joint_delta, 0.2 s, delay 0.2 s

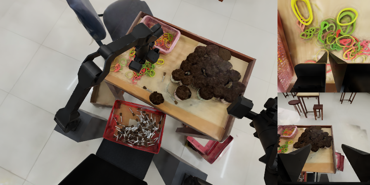R joints 1 69 74 -45 1 0, 349 -307 439, 76 -1 -65, 0 -100 1, 86. L joints -20 141 122 -71 0 70, 446 148 165, -1 0 -100, -100 1 1, 2. Camera 106 10 921, 22 9 -97, 44 -90 1

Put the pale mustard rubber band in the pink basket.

L507422511511527424498
